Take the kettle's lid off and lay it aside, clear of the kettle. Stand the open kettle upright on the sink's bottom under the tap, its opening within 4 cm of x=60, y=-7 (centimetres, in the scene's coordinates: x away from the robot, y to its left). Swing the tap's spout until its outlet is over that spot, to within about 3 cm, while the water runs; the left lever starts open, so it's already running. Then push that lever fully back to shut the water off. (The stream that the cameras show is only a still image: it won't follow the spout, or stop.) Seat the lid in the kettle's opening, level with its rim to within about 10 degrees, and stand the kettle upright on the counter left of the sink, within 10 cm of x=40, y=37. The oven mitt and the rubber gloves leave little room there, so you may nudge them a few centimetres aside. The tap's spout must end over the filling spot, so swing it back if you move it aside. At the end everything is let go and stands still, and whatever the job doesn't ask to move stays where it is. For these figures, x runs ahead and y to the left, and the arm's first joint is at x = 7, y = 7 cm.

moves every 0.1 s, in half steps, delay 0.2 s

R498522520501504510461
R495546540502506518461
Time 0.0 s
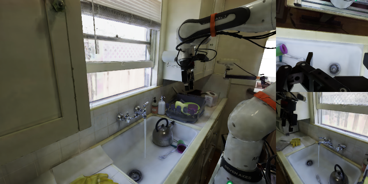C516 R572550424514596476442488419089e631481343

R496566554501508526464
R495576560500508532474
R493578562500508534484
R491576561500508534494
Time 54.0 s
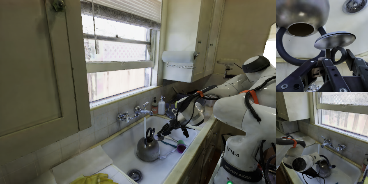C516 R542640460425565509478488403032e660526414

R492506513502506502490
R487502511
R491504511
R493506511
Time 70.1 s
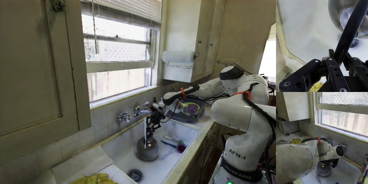C516 R519644476440572464580548464021e639540434

R504508500
R504494500
R504480500
R517464512
R527448525
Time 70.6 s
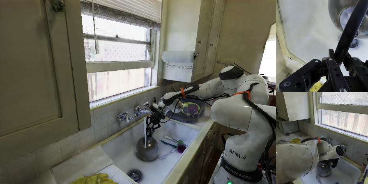C516 R519644476441572465580548463021e639540434

R538432535
R543418541
R533422526
R519432512496496504490
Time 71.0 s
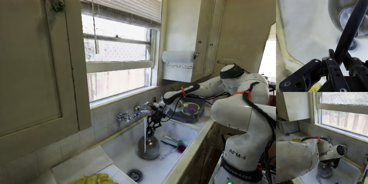C516 R523642480442575467580547463021e640537433

R504444498493496505490
R497450492493496505490
R493452489493496507490
R493452491493496507490
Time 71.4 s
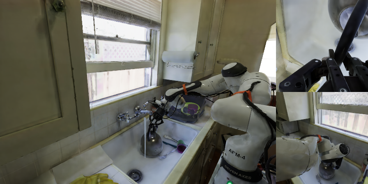C516 R526640483443576468581546464021e641535432

R497458494495496505490
R502470498
R506486501
R506498501
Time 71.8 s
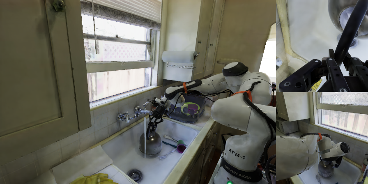C516 R525634482441573465580547463021e642534431

hold
R500504498
R498504500
R498504500
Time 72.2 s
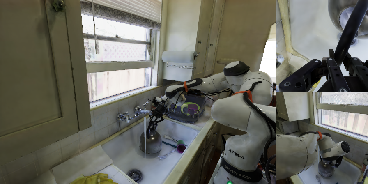C516 R526633482441573465580547464021e642534431

R498504500
R498504500
R498504500
R498504500
R498504500
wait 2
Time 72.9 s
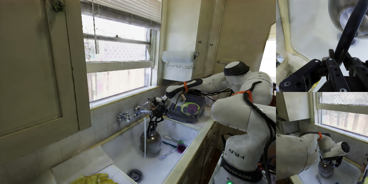C516 R526633482441573465580547464021e642534431

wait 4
R529474475498502502490
R560446451
R590420424
R610404404498500502490
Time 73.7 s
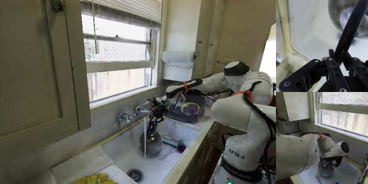C516 R527632480441572465580548463021e645532428

R588426418
R585428409
R576424402498494498490
R550412383498490500490
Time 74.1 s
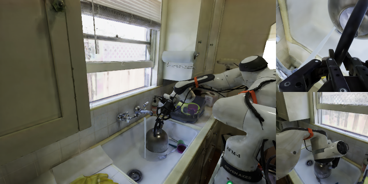C516 R540621471439571465578549462021e656524416

R532404369498488498490
R503418373500486498490
R483434385500486496490
R470448400500486496490
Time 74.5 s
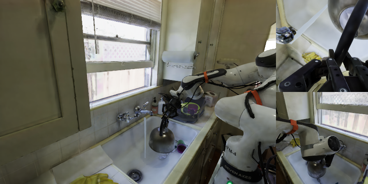C516 R545608455440569461580549465021e662517405

R474460430500490496490
R473460436500492496490
R471454438500494498490
R468448432500494498490
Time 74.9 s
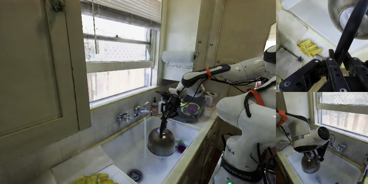C516 R540603442444570456583549473021e663513399

R474454445
R475456443500496498490
R471458438500494498490
R466454430500494498490
